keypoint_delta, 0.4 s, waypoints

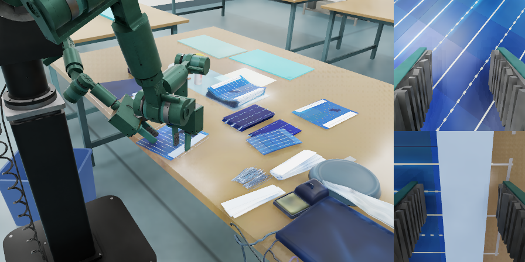R -52 660 1002, -1 100 1, 78 1 -62, 44. L -154 657 1048, 70 71 -3, -4 0 -100, 34. Camera 681, 0 52 86, 100 0 0

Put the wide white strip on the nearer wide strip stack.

R501500500513501490486501512 L500500500500500504500500495
